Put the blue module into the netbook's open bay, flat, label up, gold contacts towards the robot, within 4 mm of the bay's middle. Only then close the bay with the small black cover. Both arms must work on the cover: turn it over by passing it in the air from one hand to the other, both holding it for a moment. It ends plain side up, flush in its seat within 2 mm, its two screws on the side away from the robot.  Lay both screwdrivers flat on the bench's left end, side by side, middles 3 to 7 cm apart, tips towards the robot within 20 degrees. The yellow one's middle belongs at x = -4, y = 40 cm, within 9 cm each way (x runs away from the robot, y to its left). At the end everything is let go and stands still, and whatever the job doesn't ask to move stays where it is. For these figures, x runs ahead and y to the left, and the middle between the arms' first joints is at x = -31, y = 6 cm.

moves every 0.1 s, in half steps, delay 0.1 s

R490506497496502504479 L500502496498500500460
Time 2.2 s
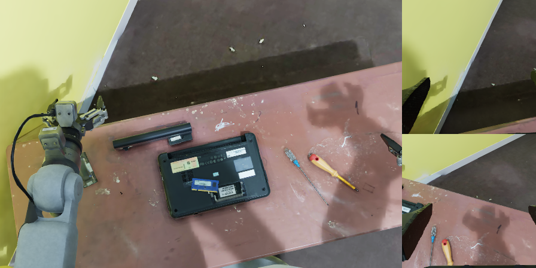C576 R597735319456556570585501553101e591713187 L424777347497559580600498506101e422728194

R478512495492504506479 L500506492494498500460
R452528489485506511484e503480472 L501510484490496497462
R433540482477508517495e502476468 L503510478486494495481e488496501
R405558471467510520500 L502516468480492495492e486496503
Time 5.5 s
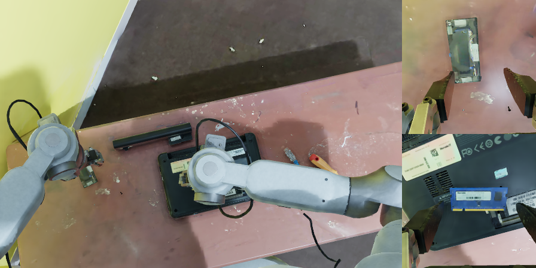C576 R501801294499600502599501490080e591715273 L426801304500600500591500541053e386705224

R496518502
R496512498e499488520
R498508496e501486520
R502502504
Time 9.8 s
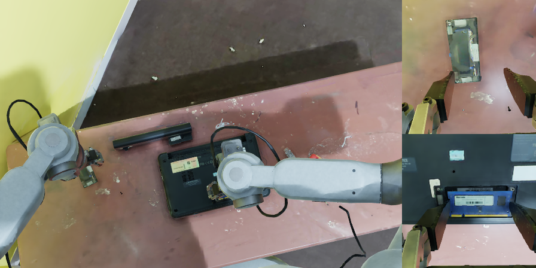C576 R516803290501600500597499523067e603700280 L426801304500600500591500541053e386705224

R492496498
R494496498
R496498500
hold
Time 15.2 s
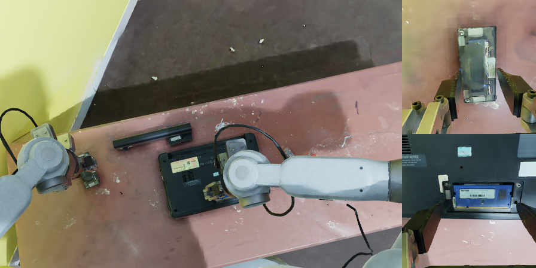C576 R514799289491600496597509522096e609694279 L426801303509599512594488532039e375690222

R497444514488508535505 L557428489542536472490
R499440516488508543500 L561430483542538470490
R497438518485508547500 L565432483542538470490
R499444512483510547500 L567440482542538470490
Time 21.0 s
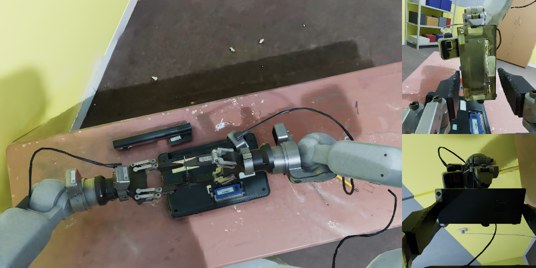C576 R487760294402501482506597475088e612690280 L491763296598500518518475405052e386705220

L500500500500500500505
hold
hold
hold
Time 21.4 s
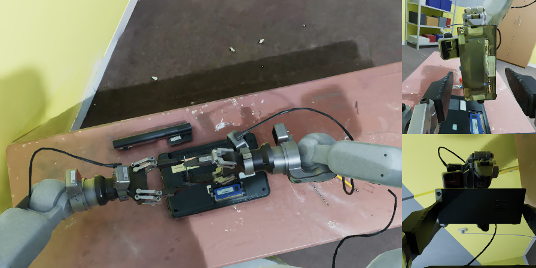C576 R487760294402501482506597475088e612690280 L491763296598500518518475405056e386705220

R502500500502498498490 L496500498
R502502500502498496490 L492500498
R514504503503496486490 L478498497498498500500
R526510501503494476490e521448515 L466498496498496502500
R538512502508490464490e529426516 L442496495496488508500
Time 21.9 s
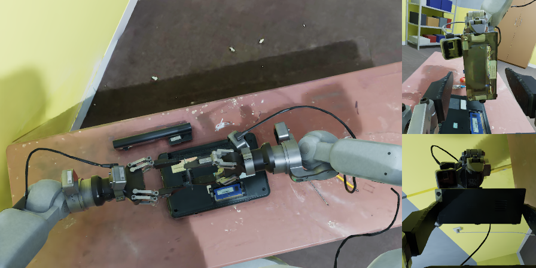C576 R489763294403511479516596476088e615685280 L487762295598501519519475405056e383702217

R542518496510484454490 L426490494491482514500e459450438
R548518497511482447490 L404484493487472521500e444418419
R548522495511480443490 L396474496487464525500
R542524492513480443490 L388468492484460529500
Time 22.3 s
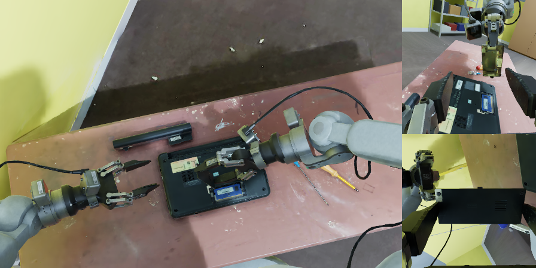C576 R500770293418549470555583487088e619672283 L467760296591517538542472414056e374686206

R540530492513480443490 L386464492482458531500
R535534490511478443490e471464547 L386464490480458531500
R530540492511478443490e451474563 L388464492480456531500
R527544489513478443490 L390466490482456531500
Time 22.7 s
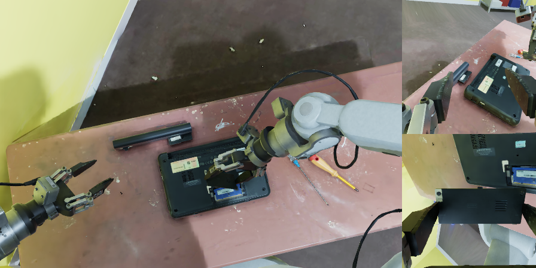C576 R509779291452581466586552502088e614665291 L439754298566543562574477437056e366655197

R527552489511478441490 L390468490482458531500
R519554487509478444490 L392472488480460531500
R516558493511480447490 L394472490480458531500
R516560495508486458490e412554533 L414474493485466525500
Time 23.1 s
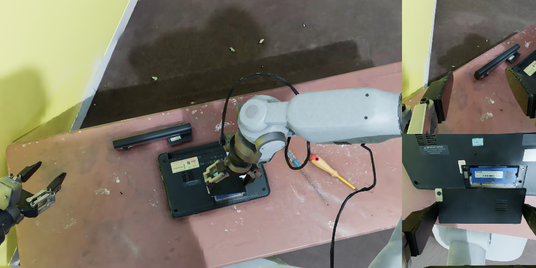C576 R514791289494595469598512518088e597668304 L414748297530564571594491468056e367630195

R510556495506490468490e435568511 L434478496489474519500
R510550497503496480490 L452486499493482514500e510462507
R498536498502496492490 L472488501496488508500e508474508
R506524506 L488498497496494504500
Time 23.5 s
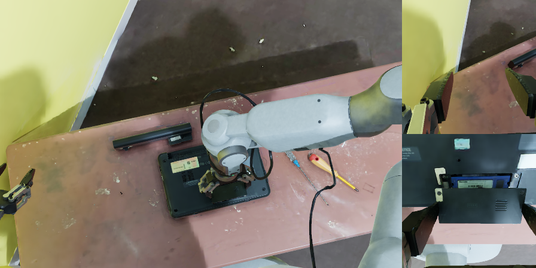C576 R515800288510595472597497523088e585677307 L402745297513570570598500482056e369620195

R506514500e509532482
R504506502e513528483 L502502496
L502502496
R502500504 L500504496
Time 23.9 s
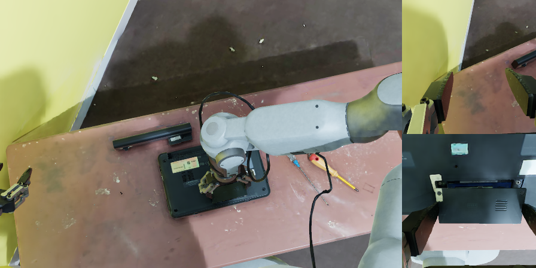C576 R515802288510595472597497524088e586680306 L403744297512570570599500483056e370618195

R504500504 L498502498
R504500502 L500502498
hold
hold
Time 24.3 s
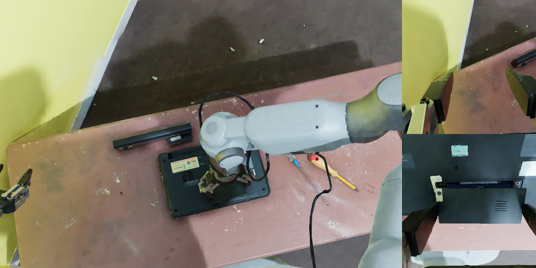C576 R515802288511595472597496524088e586681305 L402745297512571570599500483056e370618195

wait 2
R502502500
R502504500
R500506500
R500508500e505522488
R498508500e507526484
R498508498
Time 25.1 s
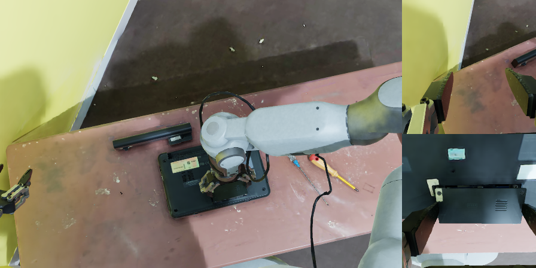C576 R516803288511595472597496524088e586682304 L402745297512571570599501483056e370618195

R496504502
R494502504
R494500504
R494500500e500510494
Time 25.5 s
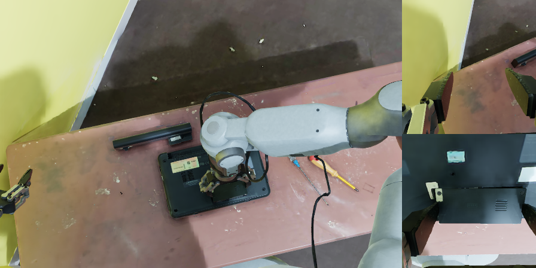C576 R515804289511595472597496524088e587684303 L402745297512571570599500483056e370618195

R496502500498500504490e513512489
R498504500497500510490
R502504502500500506490
hold
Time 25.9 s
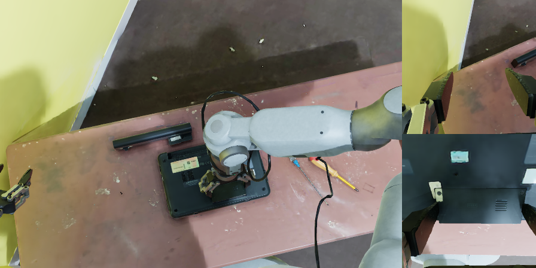C576 R515805289507595471597500524088e589685302 L402745297512571570599500483056e370618195

hold
hold
R496500500
R496500500
R496498500
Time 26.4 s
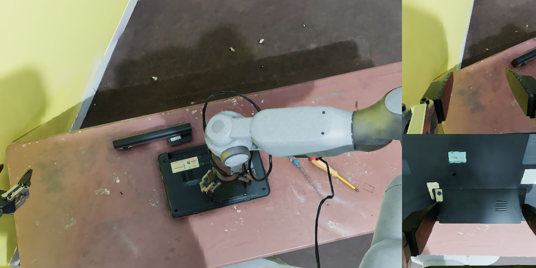C576 R515805289508596471597499524088e589685301 L402745297512571570599500483056e370618195

hold
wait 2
R498500500500500500514
hold
hold
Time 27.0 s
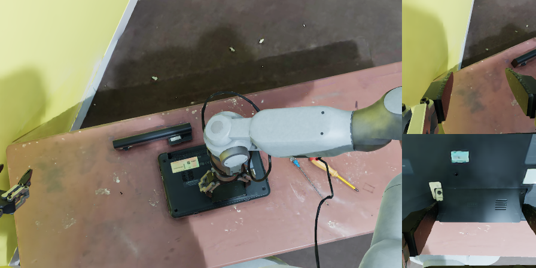C576 R515804289508596471597499524097e589685302 L402745297512571570599500483056e370618195

R500500500500500500494
R500500500500500500491
R500500502500500500493
hold
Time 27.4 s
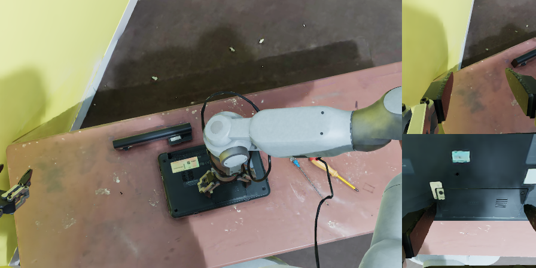C576 R515804289508596471597499524092e589685302 L402745297512571570599500483056e370618195

hold
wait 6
R500494500
R500490500
R514480505500498504460
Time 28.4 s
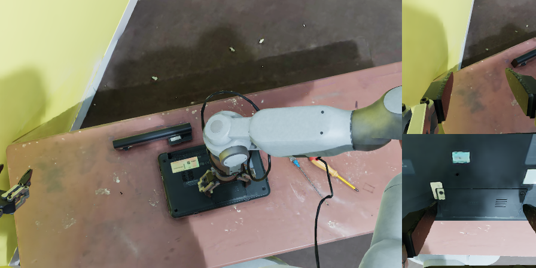C576 R514804289508596471597500525092e591684301 L402745297512571570599500483056e370618195

R530472510500494506460
R563472525501486514460
R582474530501480522472
R616482538501478524483
